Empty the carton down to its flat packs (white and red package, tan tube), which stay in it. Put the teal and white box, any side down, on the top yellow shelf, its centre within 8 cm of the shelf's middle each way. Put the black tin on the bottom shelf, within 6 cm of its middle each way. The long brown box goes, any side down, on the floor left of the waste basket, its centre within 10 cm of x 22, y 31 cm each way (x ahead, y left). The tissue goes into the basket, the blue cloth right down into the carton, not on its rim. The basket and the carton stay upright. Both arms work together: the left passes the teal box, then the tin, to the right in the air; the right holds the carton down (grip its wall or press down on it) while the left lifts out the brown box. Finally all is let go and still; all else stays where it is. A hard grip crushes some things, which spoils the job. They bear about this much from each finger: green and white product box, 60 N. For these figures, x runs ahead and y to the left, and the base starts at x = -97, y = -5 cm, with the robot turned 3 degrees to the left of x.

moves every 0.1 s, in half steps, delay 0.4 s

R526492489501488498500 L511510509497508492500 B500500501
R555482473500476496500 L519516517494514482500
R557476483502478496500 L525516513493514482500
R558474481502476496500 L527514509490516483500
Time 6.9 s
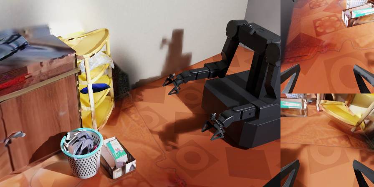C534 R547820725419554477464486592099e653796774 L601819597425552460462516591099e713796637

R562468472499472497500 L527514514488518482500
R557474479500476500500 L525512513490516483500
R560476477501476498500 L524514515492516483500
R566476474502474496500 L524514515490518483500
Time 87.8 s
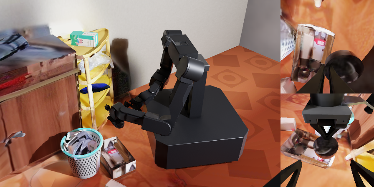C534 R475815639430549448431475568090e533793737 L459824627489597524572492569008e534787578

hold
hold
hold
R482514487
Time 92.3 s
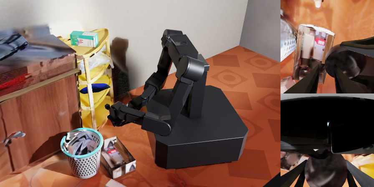C534 R462822631429548448433476570067e526794727 L459822626488596524573492568027e534786577

R510502504 L503466466e499476445
R518504511 L513462441501498506500e513466417
R522508514 L515470421491502507500
R518506513498506498500 L520472440497502508500
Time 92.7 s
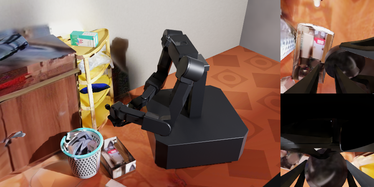C534 R463822631429548448432475569067e526794727 L460822626490597524573491568027e534786576

R510502512496510497500 L525474447501500508500e529466430
R506502511494512497500 L533478432501498506500e538454415
R505500505496508499500 L525492443491502503500
R497502508496512497500 L522488465499502506500
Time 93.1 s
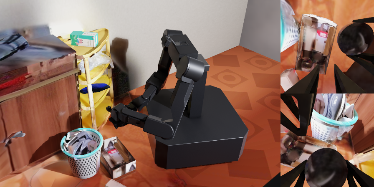C534 R465824634429549449433475570067e527794729 L464818615490597524573491568027e537781564

R486504510493520495500 L532488467503504507500e532460442
R486510510491524492500 L543490436499500506500e545442422
R496512501495516493500 L532494436491502505500
R495516503495518493500 L529488460
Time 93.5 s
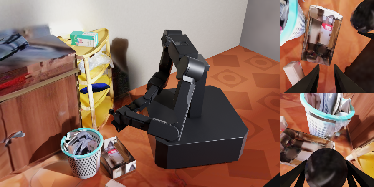C534 R466826637427550453436476573068e530795729 L468815604487597522571493570027e542775553

R488516510493524493500 L535488461503502505500
R489518508493524491500 L539488431497498506500e550440443
R495514503495516493500 L525486445497498506500e532446452
R493514505495516493500 L532490452495502503500
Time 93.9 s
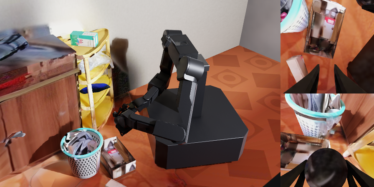C534 R462826641422550462447480582068e533796726 L474814594484596524572495569027e550765541

R490518511493522491500 L533488461503502507500
R488522510491526491500 L544490438
R495518503493518491500 L527488446
R497520506495518491500 L524488453497498506500
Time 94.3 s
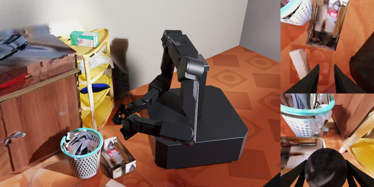C534 R459828644419552472458483589068e535797722 L480812583481595523571497570027e558757533

R490520515493526491500 L532490450501500508500
R488522512492526489500 L541490436
R484524512492528489500 L519490458
R476524521491536491500 L500494488
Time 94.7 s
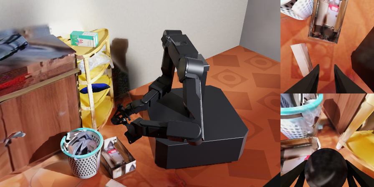C534 R456830647418554481469487594068e536798718 L487811574480595523572498570027e565750528

R473524520492538489500 L498498502
R467520517490538488500 L497498504
R463518518489538490500 L497498504
R466522521491538491500e457490455 L497498504
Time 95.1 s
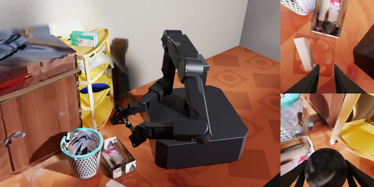C534 R453835653419559497490492599068e538799711 L492810566477594524572500570027e571741525

R471524520492538489500e450486458
R464518521495536491500
R469526519491534491500
R483520505493516493500e468490483 Le502502500
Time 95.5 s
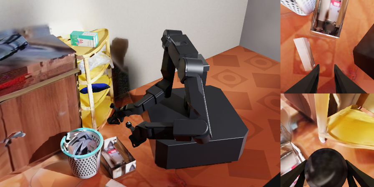C534 R448841660426565515518498598068e535798702 L492810566477594524572500570027e571741525

R496510499497504495500e475494506 Le502502500
R483512516500510500500
R467528543498516500500
R463540551497514495500
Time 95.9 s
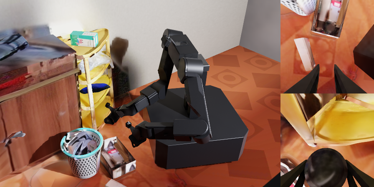C534 R442844666434569529540500592068e527795695 L492809566477594524571500570027e572741525

R478536539499510496500e466490513
R476536549501508496500e464490523
R460526560
R468520550
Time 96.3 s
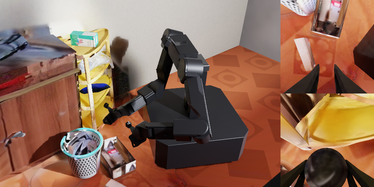C534 R438850671438572532547501588068e522794696 L492809566476594524571500570027e572741525

R471518552
R467518555
R469510552
R466506557504506503500
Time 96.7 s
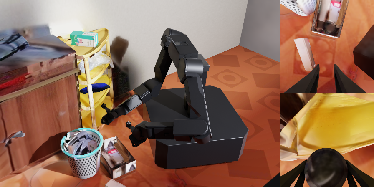C534 R434856678440573533550502587068e517792699 L492809566476594524572500570027e572741525

R465512553e465484527
R472510546502502500500e468486523
R468502558509500506500
R473508542505500505500
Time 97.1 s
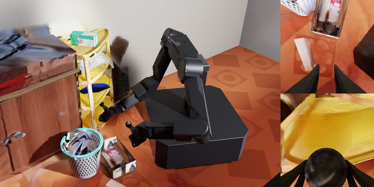C534 R428859690440572534550501586068e513790705 L492809566476594524572500570027e572741525

R478510535
R478508539502502502500
R480508535501502504500
R487510528502504502500
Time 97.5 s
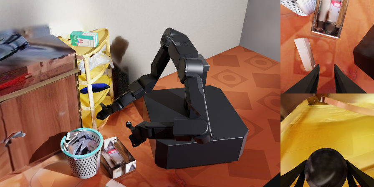C534 R423861699438570536550501586068e508788709 L492809566476594524572500570027e572741525

R490510523
R492506515500502500500
R492506513502502502500
R492510511
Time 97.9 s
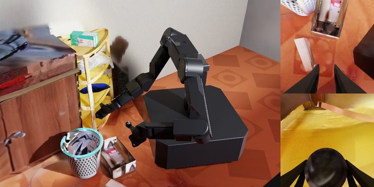C534 R419863705436568536550501587068e504786710 L492809566476594524572500570027e572741525

R492512509
R493512505500502500500
R498510500
R503508496
